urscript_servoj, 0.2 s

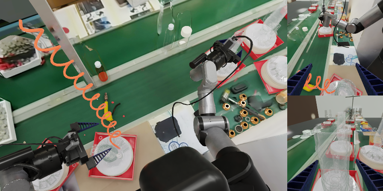R joints -44 -20 -33 -59 68 52 -18, 487 -675 266, 29 -95 -14, -96 -30 0, 90. L joints -28 48 18 -118 115 90 127, 309 112 426, 5 -93 -36, -100 -6 1, 102. Camera 147 27 1134, 32 -16 -94, -44 -90 0
servoj([-0.7663, -0.3533, -0.5757, -1.0321, 1.1916, 0.8992, -0.3172]) # right
rq_move(33) # right
servoj([-0.4889, 0.8383, 0.3186, -2.0527, 2.0127, 1.5701, 2.2171]) # left
rq_move(3) # left

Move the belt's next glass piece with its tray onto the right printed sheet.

servoj([-0.7788, -0.3684, -0.5691, -0.9815, 1.2099, 0.8879, -0.2764]) # right
rq_move(138) # right
servoj([-0.8449, 0.9135, 0.1183, -1.7535, 2.0329, 1.6147, 2.2485]) # left
rq_move(0) # left
